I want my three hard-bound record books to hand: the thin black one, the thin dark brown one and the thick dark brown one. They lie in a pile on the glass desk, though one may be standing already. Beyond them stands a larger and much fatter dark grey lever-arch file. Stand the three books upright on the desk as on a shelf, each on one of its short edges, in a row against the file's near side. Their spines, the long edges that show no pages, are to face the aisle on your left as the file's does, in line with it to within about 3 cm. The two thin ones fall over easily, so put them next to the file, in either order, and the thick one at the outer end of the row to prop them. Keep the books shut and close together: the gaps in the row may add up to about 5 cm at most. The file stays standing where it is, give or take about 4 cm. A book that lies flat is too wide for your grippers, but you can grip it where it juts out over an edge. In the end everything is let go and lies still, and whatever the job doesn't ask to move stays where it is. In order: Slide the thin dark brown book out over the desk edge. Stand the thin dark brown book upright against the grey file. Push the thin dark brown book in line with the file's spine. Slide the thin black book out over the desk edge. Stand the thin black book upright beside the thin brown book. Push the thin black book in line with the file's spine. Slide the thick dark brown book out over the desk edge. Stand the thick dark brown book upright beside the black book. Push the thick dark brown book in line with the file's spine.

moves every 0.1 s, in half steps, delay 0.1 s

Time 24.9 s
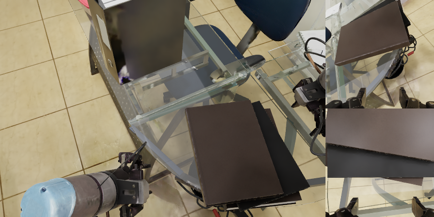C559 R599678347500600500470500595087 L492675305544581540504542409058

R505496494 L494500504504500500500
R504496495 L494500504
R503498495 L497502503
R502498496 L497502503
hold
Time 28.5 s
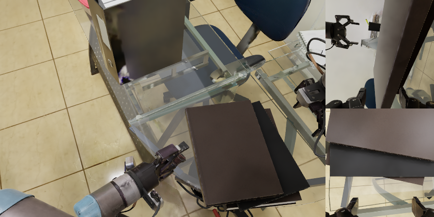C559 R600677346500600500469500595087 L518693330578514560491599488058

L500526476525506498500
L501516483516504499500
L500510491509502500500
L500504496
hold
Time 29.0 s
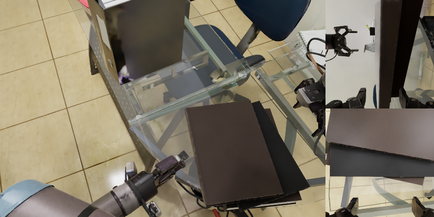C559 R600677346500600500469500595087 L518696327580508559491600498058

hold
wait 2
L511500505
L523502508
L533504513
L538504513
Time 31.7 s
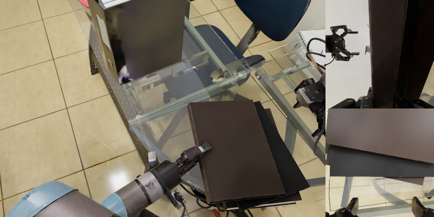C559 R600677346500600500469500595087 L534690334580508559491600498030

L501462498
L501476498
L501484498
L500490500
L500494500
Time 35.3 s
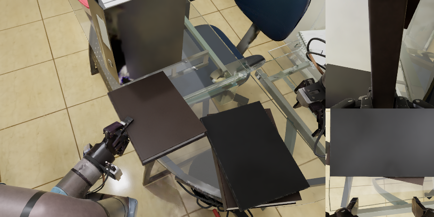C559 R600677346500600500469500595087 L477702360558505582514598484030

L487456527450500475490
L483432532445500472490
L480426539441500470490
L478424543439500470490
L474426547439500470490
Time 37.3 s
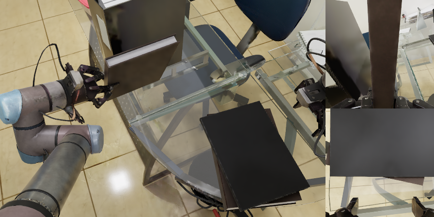C559 R600677346500600500469500595087 L464679386570543557548532418030

L479496541473500487490
L480498539475500488490
L480500539475500488490
L478500538475500486490
L477502540474500486490
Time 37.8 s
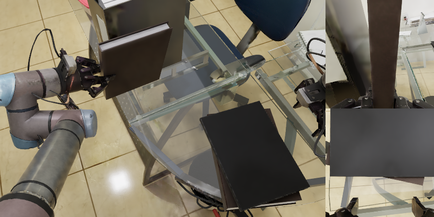C559 R600677346500600500469500595087 L461678392573545552549518415030

L477502540474500486490
L480502539475500488490
L482502534478500490490
L485504528482500492490
L489504519487500494490
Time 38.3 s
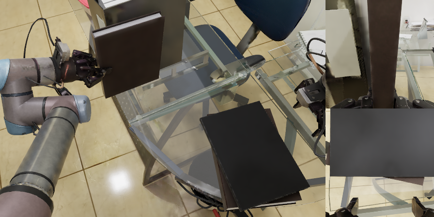C559 R600677346500600500469500595087 L458678398576547546550505414030

L492504512491500496490
L495504506495500497520
L497504503496500498520
L497504501498500499520
L500504500498500499520
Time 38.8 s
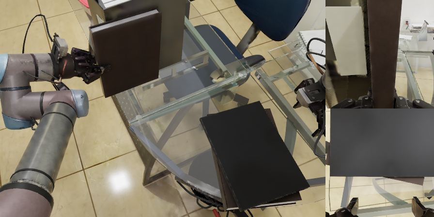C559 R600677346500600500469500595087 L457678399576547545550501413032

L501504498498500499518
L501506498
L501504498
hold
hold
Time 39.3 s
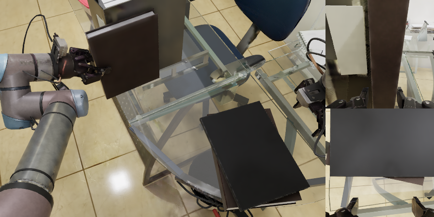C559 R600677346500600500469500595087 L457679399576547544550500413050

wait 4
L476482491
L451466482
L429450473
L414434467
L429446473502484501460
L449460481502468501460
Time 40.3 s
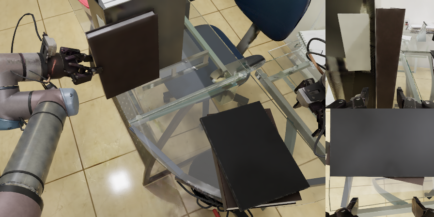C559 R600677346500600500469500595087 L448674396576547545550500414050

L469474490500452500460
L483482499500442500490
L504486506500444500463
L518488513503450499479
L527488517503456499490
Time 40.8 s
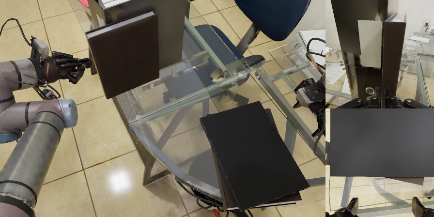C559 R600677346500600500469500595087 L445671395562548562571500429010

L535490520503460499490
L530490516503470499500
L534490518501480498500
L538492518500490500500
L542492519
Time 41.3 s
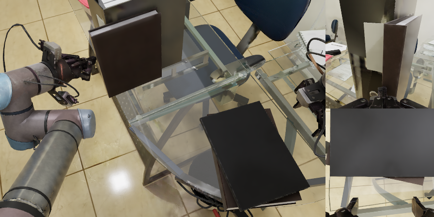C559 R600677346500600500469500595087 L449671398551547572581500442000

L545492521
L546490524
L548494525
L548496525
L545498521
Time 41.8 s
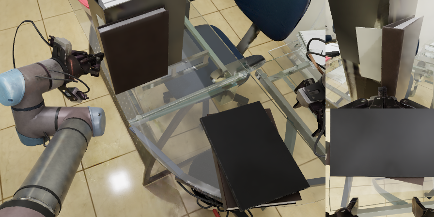C559 R600677346500600500469500595087 L455670401550547572582500443000

L534498516
L524498511
L480472482505502503500
L441448455510502507500
L415422423523506517540
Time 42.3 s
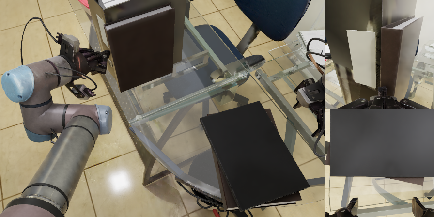C559 R600677346500600500469500595087 L458669401551547572582501442000

L398400397534510527540
L421418415528508524540
L430414399535510529540
L438410387538512533538
L437402369542514537522
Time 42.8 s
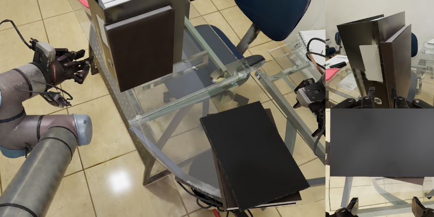C559 R600677346500600500469500595087 L445657388548542577578520440040

L452420394535510529511
L452416385538512533511
L465438418527508523500
L476456443518506517500
L486472465511504510500
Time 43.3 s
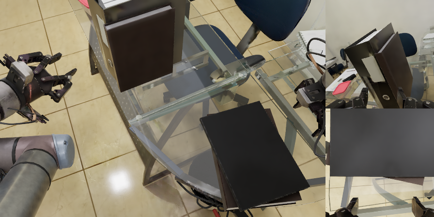C559 R600677346500600500469500595087 L438646373547536581570541441051

L493484481506502505500
L497488492
L497492497
L498494499
L500496500
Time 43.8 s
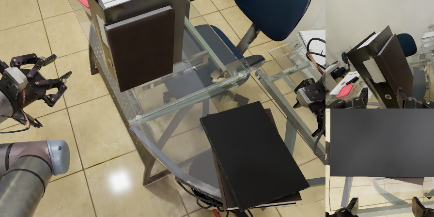C559 R600677346500600500469500595087 L437644370547535581568545442051

hold
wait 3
R500512500
R500524500
R500536500
R498546499
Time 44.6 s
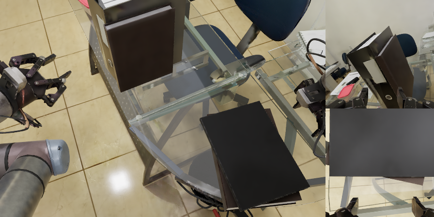C559 R600679346500600501469499595087 L437644369547534582568545442051

R498550499
R498552499
R498552499
R498552499
R498540499
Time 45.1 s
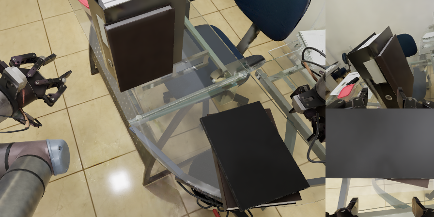C559 R600686346500600501469499595087 L437643370547534582568545442051

R498540499
R498542499
R498546499
R498548499
R498550499
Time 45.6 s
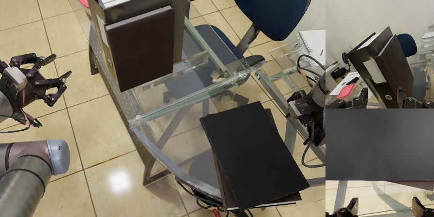C559 R599692346500600501469499595087 L437644370547534582568545442051

R498552499
R498552499
R498552499
R498542499
R498540499
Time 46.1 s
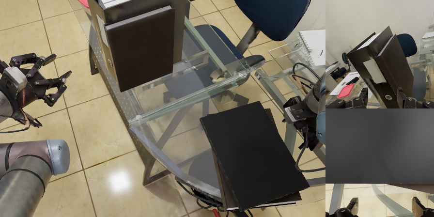C559 R599700346500600501469499595087 L437644370547534582568545442051

R498542499
R496544498
R496542498
R486532496
R476522491
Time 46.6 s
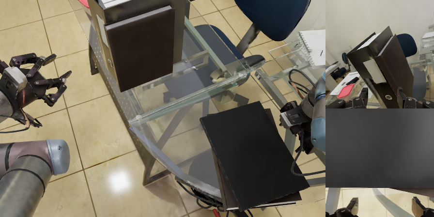C559 R599705346500600501469499595087 L437644370547534582568545442051

R466512488
R458506485
R455504483
R454500485
R452500484
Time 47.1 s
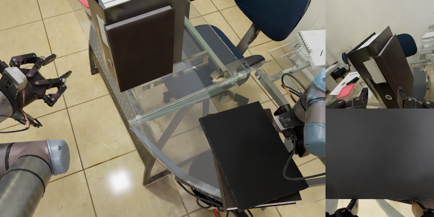C559 R594707344500600500469500595087 L437644370547534582568545442051

R452500484
R462500487
R460502486
R460502486
R457502484
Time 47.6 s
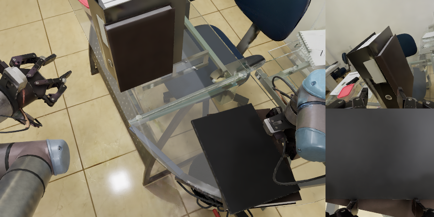C559 R588707343500600500469500595087 L437644370547534582568545442051

R455500483
R453500483
R457500484
R495460497
R533420511
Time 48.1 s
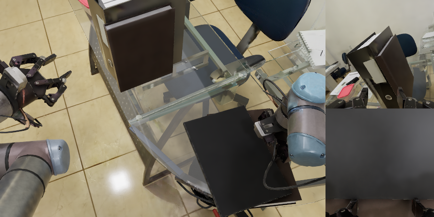C559 R581707340500600500469500595087 L437644370547534582568545442051

R560394519
R579378525
R563404521
R544434514
R525462507
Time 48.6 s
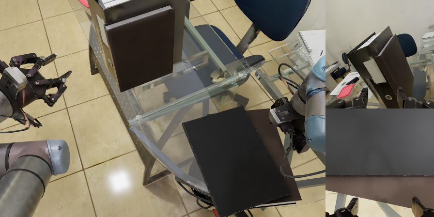C559 R590692343500600500469500595087 L437644370547534582568545442051

R512480503
R505490503
R502496501
hold
hold
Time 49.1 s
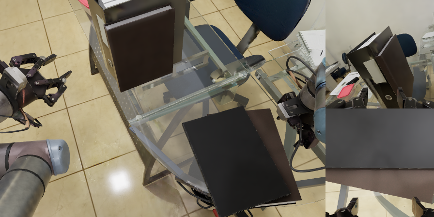C559 R592689344500600500469500595087 L437644370547534582568545442051

hold
hold
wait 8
L506506501502500501500
L528522502506504507500
L558546503511510514500
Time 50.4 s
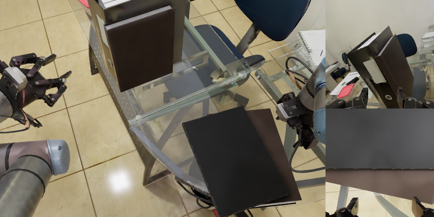C559 R591690343500600500469500595087 L437644370547534582568545442051

L600578502518516524500
L639608496525522531500
L675632484534528540500
L705652467540532547500
L665622468533526538500
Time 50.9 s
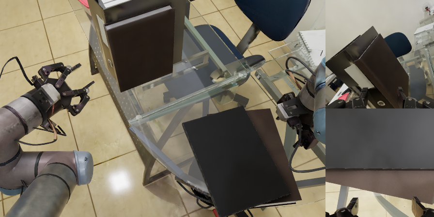C559 R591690343500600500469500595087 L456658369550531581554562443051

L679628451538528542500
L690634427542530544500
L709644401550534550500
L668614415540526538500
L669614393543528540500
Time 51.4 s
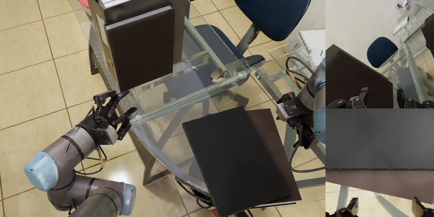C559 R591690344500600500469500595087 L482676361555527579531581451051

L666610376548528540500
L668610353551530541500
L662604337555530543500
L645592331554528540500
L622576336549526536500
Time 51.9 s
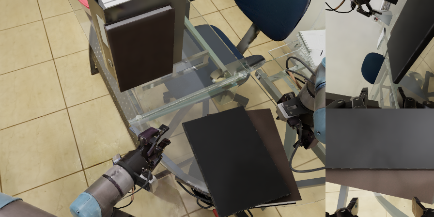C559 R591690344500600500469500595087 L509693339563519575503596473051

L598560351544522529500
L572544377536518523500
L549532408527512517500
L530520441517508510500
L518512466510504507500
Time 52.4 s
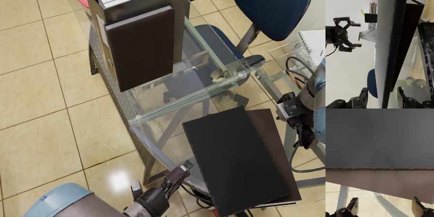C559 R591690344500600500469500595087 L521700321568513572489599492051

L508508482505502504500
L504506491
L503504495
L502504496
hold
